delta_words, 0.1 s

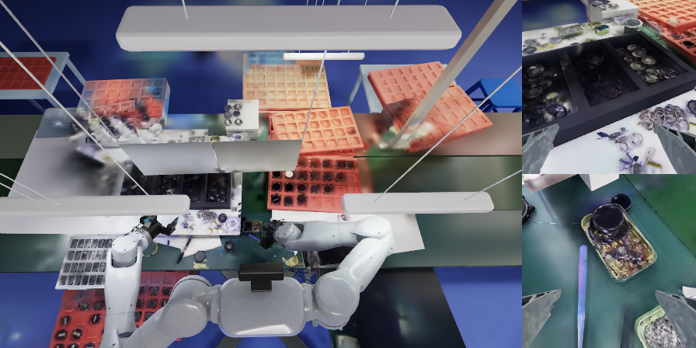R 26 1266 320, -43 86 27, 53 0 85, 82. L -388 1110 359, 31 58 75, 93 -1 -38, 83. Camera 1315, 1 89 45, 100 -1 0

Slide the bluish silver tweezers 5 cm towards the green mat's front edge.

R left 21 near 17 ccw 2
